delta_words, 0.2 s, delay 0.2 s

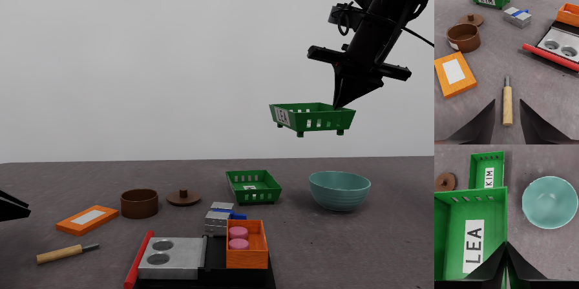R 202 81 630, -26 86 44, 96 21 15, 2. L -281 216 502, 73 49 47, 54 0 -84, 24. Camera 307, 0 23 97, 100 0 0

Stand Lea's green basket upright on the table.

R right 17 down 24 near 34 tipaway 1 ccw 2 tipleft 1 close 2 L right 0 tipaway 0 open 1
